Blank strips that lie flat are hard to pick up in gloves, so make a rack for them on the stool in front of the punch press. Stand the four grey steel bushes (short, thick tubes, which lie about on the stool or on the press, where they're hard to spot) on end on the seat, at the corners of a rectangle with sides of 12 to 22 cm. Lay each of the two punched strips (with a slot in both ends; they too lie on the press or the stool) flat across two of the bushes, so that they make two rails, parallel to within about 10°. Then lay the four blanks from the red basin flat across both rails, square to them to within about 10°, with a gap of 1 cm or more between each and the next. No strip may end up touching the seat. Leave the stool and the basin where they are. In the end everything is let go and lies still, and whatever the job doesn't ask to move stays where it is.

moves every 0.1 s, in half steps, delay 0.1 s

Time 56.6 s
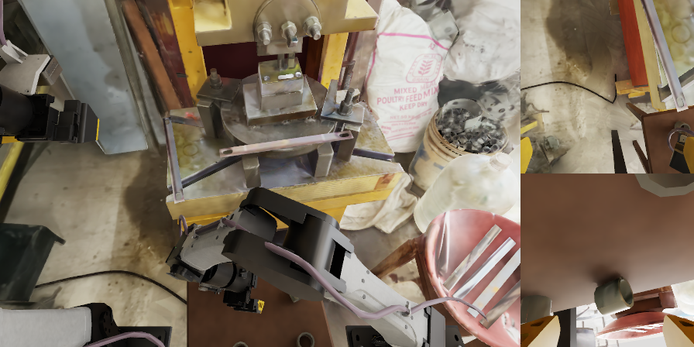C555 R498684296550587501517490598063 L414587333505587549600499491094

R545478460510562515500
R543478464508562515500
R536474481508564515500
R528470496508564515500
R514466516508562517500
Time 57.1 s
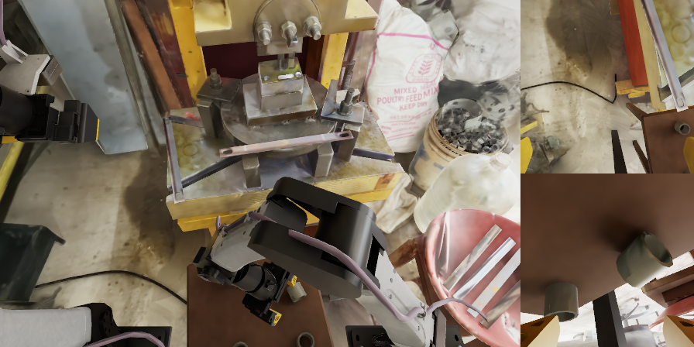C555 R510682289545589489551485585063 L414587333505587549600499491094

R508464527508560517500
R503466538508558517500
R502468542506554517500
R498474529506540515500
R496492515504528514500
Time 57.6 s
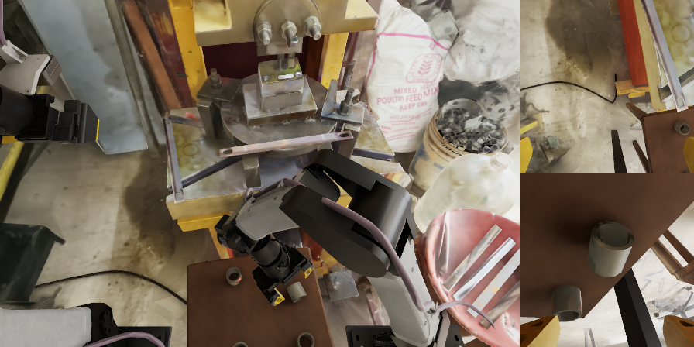C555 R514679295535591479578484560063 L414587333505587549600499491094

R497506505504518512500
R498510500501514510500
R502510500501512506500
R502510500501510506500
R504512499499510504500
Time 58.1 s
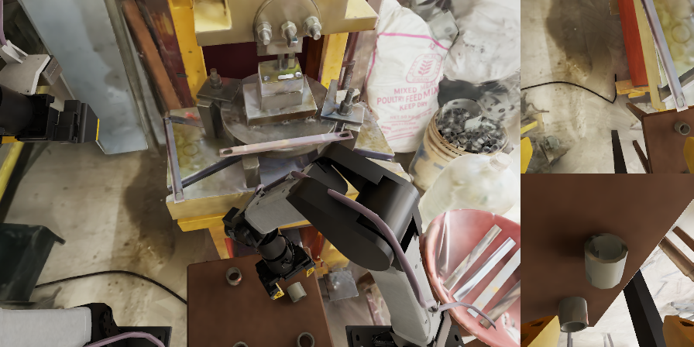C555 R514681296530593479584485553063 L414587333505587549600499491094

R506514497499510504500
R508518497498510502500
R507516495496508503500
R507510495496506503500
R503504495496506503500
